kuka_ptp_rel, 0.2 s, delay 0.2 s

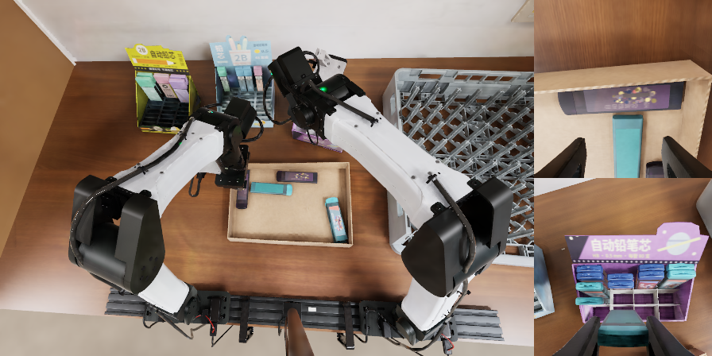R joints 35 112 101 -49 32 46, 442 -48 205, 65 -19 -74, -32 -95 -4, 30. L joints -20 103 72 -60 0 -107, 302 146 79, 0 1 -100, 100 -4 0, 44. Camera 40 10 750, 37 9 -93, 5 -100 -7

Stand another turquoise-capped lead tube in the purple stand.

R: PTP_REL {A1 -0.57, A2 0.88, A3 -0.21, A4 1.19, A5 -0.21, A6 -0.42}
R: GRIP(19.6)
L: GRIP(43.1)
